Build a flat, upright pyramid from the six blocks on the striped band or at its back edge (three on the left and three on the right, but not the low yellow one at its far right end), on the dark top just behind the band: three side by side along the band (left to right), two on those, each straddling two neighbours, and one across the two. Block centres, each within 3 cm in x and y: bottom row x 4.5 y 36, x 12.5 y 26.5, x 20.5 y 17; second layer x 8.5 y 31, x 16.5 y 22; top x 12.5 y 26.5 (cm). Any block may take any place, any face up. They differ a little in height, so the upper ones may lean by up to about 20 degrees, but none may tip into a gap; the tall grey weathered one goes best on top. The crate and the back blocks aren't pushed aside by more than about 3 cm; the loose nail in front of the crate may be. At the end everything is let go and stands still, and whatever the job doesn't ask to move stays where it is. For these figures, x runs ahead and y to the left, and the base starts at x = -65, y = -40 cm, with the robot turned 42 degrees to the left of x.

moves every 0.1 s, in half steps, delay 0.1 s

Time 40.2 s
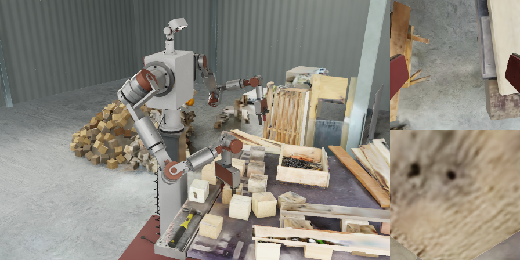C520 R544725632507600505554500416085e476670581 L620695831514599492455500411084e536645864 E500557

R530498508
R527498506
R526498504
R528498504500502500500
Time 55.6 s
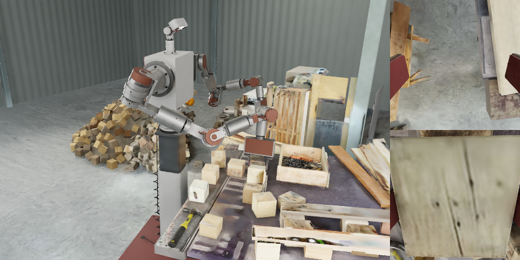C520 R582700653496599490594501467084e516643623 L620695831514599492455500411084e536645864 E500557

R500500500500500500514
hold
hold
hold
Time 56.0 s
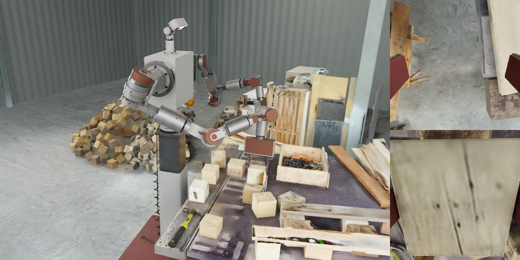C520 R582700653496599490594500467085e516643623 L620695831514599492455500411084e536645864 E500557

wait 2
R501492502
R501488502
R501480502
R501472502
R501470504
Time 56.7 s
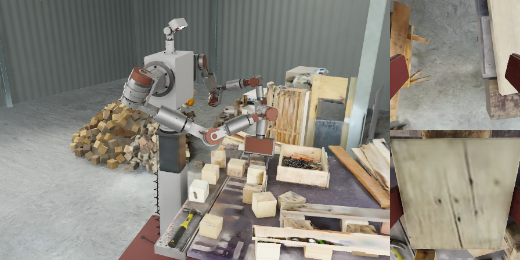C520 R582698653496599489594501467085e517643623 L620695831514599492455500411084e536645864 E500557

R501472504
R501482502
R500494500
hold
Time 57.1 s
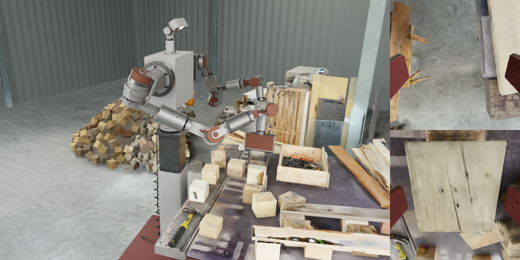C520 R582693654496599489594500467085e518641623 L620695831514599492455500411084e536645864 E500557

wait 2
R500498494502504499500e500502492
R502492472506514498500e496510468
R501484441513526494500e491520436
R494474414517536493500e482530407
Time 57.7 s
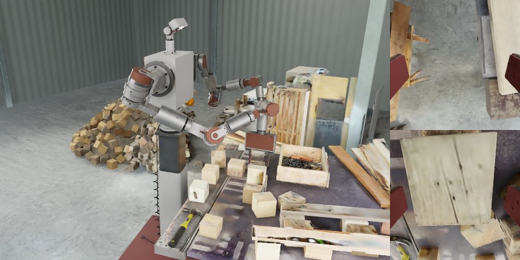C520 R583691651497600493592500460085e518642618 L619695831514599492455500411084e536645864 E500557

R484468388519544492500e472532387
R471462371518548490500e459532372
R455458361515550489500e446530364
R442454359512546490500e436522365
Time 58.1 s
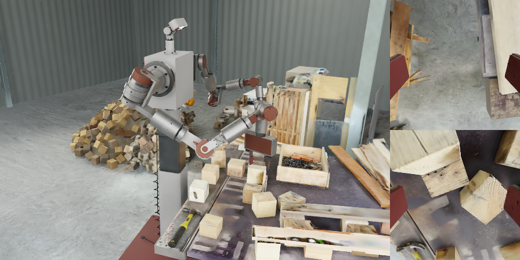C520 R579683628504600506574501432085e511648595 L619695831514599492455500411084e536645864 E500557

R429456365508542491500e430516375
R423460379504536493500e428510388
R425468400500528494500e433504405
R440474426498520494500e445500431
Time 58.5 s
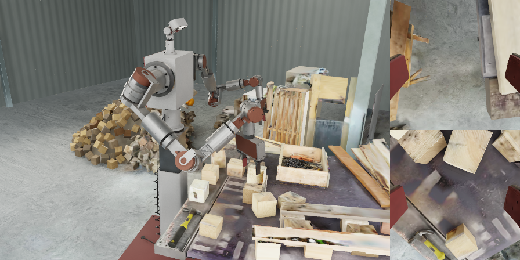C520 R564674602513599509551501414085e498651571 L619695831514599492455500411084e536645864 E500557

R462486457499512496500e467498460
R485494484e486498483
R496498495
hold
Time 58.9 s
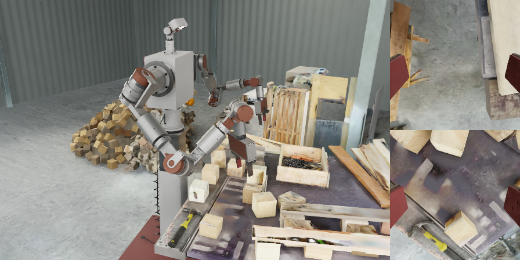C520 R557672594516598507543500410085e491652563 L620695831514599492454500411084e536645864 E500557

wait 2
L504496501499500498500e500506494
L517492501500500494500e502526472
L529490499503498491500e509548441
L534488494503496489500e516564409
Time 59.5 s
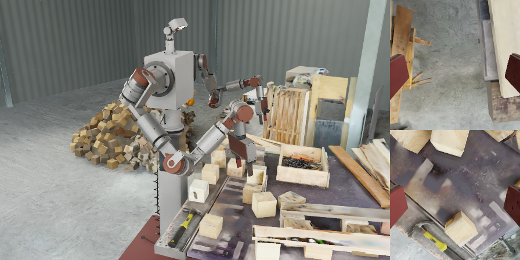C520 R557672594516598508543500410085e491651563 L623695831518598494455503411084e537651856 E500557

L530490489501494489500e521572380
L516498478499490496500e526568356
L499506463497490503500e531556337
L480512443494492508500e532540327
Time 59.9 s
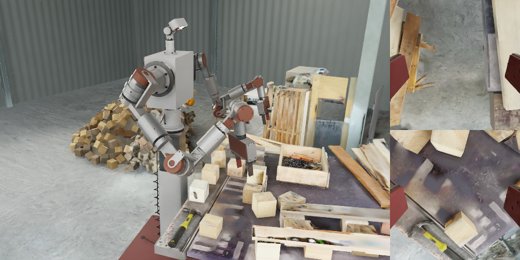C520 R557672594516598508544500410085e491651563 L626694829522597495459505409084e541663834 E500557

L464516425490492516500e528522326
L454516414489496518500e526504339
L453512414489500518500e518494361
L459508427488500516500e511488394
